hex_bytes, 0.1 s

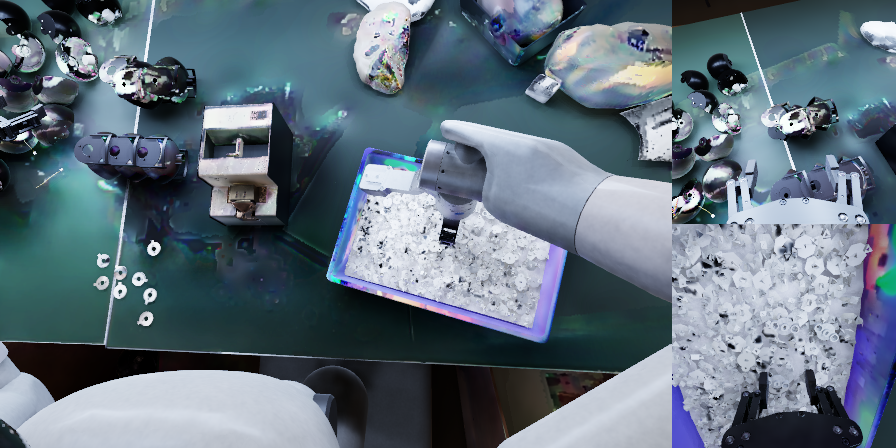R 71 788 180, 3 100 -2, 29 1 96, 39. L -599 577 341, 23 57 79, 96 1 -29, 71. Camera 845, -15 96 23, 99 16 0

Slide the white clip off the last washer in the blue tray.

7BF7E180A80C81184B700800800800800800800000
